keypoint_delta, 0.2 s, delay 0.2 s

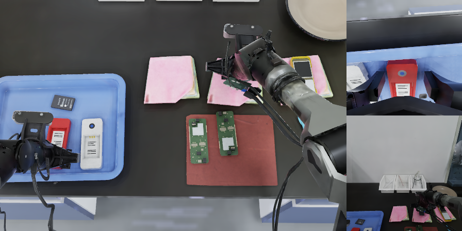R 150 810 443, 1 93 37, -100 -1 5, 33. L -287 828 239, 1 96 28, -100 0 7, 65. Camera 854, -1 93 38, 100 1 0

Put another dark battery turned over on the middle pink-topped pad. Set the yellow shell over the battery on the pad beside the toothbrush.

R498506501468500498534501494 L500501504496500497505500496
